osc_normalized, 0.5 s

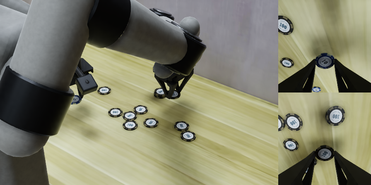R 532 -19 58, 5 2 -100, 99 -15 4, 39. L 356 186 54, 1 0 -100, -94 34 -1, 39. Camera -343 -554 768, 66 49 -57, 60 -80 0

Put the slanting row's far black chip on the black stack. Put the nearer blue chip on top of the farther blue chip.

[0.076, 0.133, 0.015, -0.008, -0.021, 0.061, 0.26, 0.177, 0.296, 0.020, -0.012, 0.008, -0.017, 0.26]
